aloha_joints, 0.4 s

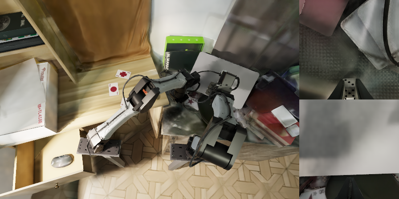R joints -21 71 38 -13 3 2, 313 -357 106, 62 -29 -73, -41 -91 1, 0. L joints -52 154 131 -70 0 -6, 305 -164 -43, -1 3 -100, -72 -69 -1, 12. Camera -153 -23 848, 46 2 -89, 6 -100 1
[-0.911, 2.680, 2.293, -1.214, -0.005, -0.105, 0.12, -0.363, 1.246, 0.655, -0.228, 0.047, 0.041, 0.00]

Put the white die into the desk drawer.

[-0.880, 2.350, 2.072, -1.247, -0.005, -0.074, 0.00, -0.363, 1.246, 0.655, -0.228, 0.047, 0.041, 0.00]
